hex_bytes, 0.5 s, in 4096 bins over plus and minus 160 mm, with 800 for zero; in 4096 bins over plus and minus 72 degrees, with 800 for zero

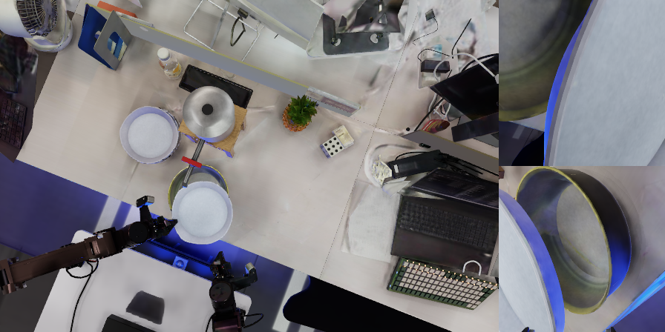R -86 1293 -200, -12 70 70, 11 71 -69, 29. L -236 1328 -94, 68 70 22, 66 -72 21, 3. Camera 1514, 0 100 7, 100 0 0

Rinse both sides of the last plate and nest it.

BC48D06E180994E9524FBBE472D7C2731883793FFF
